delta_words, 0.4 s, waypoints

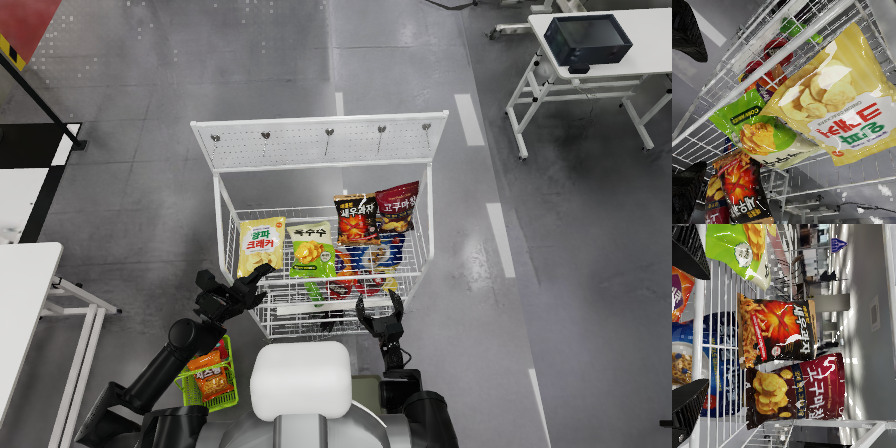R 139 1207 415, -18 8 98, 98 6 18, 94. L -194 1139 414, 48 69 54, 37 -72 59, 94. Camera 1269, 1 88 48, 100 -1 0

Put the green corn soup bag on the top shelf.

L left 10 up 5 near 9 tipaway 0 close 1
